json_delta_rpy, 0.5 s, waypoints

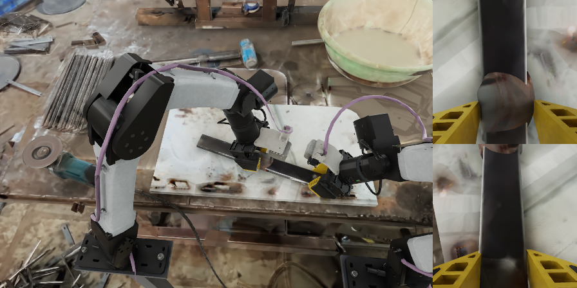R 216 -142 30, 21 61 -77, 95 -31 1, 37. L 259 -3 40, -10 -32 -94, -94 33 -1, 47. Camera -163 18 703, 57 11 -82, 10 -99 -7

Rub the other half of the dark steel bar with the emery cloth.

{"right": {"position": {"x": 2.7, "y": 11.1, "z": 36.0}, "rotation": {"roll": -7.6, "pitch": 2.8, "yaw": -1.0}, "grip": 0.83}, "left": {"position": {"x": 6.0, "y": 20.0, "z": 40.4}, "rotation": {"roll": -6.6, "pitch": 2.7, "yaw": -0.1}, "grip": 0.74}}
